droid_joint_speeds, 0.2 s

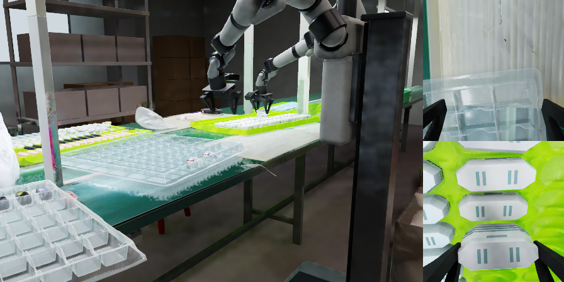R joints -63 34 -66 -38 -6 4 -67, 531 -401 61, -2 -7 -100, 98 -18 0, 64. L joints -55 89 -66 -130 17 21 -54, 330 214 142, 1 -34 -94, -100 -1 0, 90. Camera -451 1287 304, 60 -77 -20, -79 -61 -1

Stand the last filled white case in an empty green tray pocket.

[0.04, 0.00, 0.02, 0.03, -0.03, -0.04, 0.04, 0.74, 0.00, 0.00, 0.00, 0.00, 0.00, 0.00, 0.00, 0.00]
